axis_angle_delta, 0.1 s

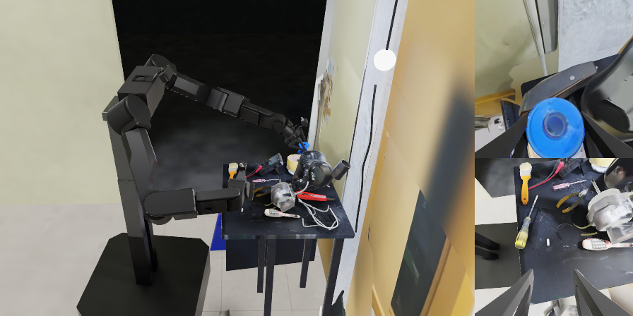R 424 -223 177, 5 71 -71, 100 -7 0, 43. L 672 213 134, 74 -11 -66, -13 -99 1, 51. Camera 551 -1548 1251, -9 82 -56, 99 11 0

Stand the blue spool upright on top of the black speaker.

right position: 0.0 0.0 0.0; gripper: 4.4
left position: 2.8 1.0 0.6; rotation: 0.27 -0.62 0.74 1.9; gripper: 3.9
